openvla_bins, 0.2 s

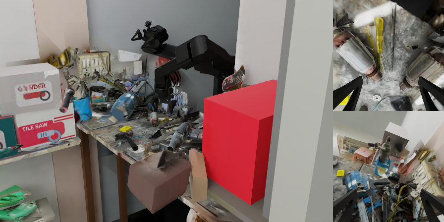R -170 -409 2087, -77 50 -40, -64 -53 55, 100. L -15 0 1895, 3 91 41, 89 16 -42, 88. Camera 740, 0 -94 -34

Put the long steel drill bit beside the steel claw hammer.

128 128 128 128 128 128 254 129 131 130 128 128 128 200
